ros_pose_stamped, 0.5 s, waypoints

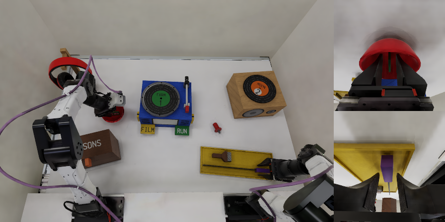R 136 -383 22, 2 18 -98, -100 10 0, 36. L 400 296 46, 6 -50 -87, 99 13 -1, 23. Camera 35 49 887, 41 -2 -91, -1 -100 2
right_pose: {position: {x: 0.1358, y: -0.3834, z: 0.0222}, orientation: {x: -0.670, y: 0.737, z: 0.061, w: 0.067}}
right_gripper: {position: 0.0357}
left_pose: {position: {x: 0.4003, y: 0.2960, z: 0.0458}, orientation: {x: 0.635, y: 0.728, z: -0.175, w: 0.191}}
left_gripper: {position: 0.0231}

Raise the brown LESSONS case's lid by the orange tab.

right_pose: {position: {x: 0.1359, y: -0.3826, z: 0.0438}, orientation: {x: -0.670, y: 0.736, z: 0.062, w: 0.067}}
right_gripper: {position: 0.0358}
left_pose: {position: {x: 0.3975, y: 0.3009, z: 0.0725}, orientation: {x: 0.636, y: 0.726, z: -0.175, w: 0.195}}
left_gripper: {position: 0.0242}
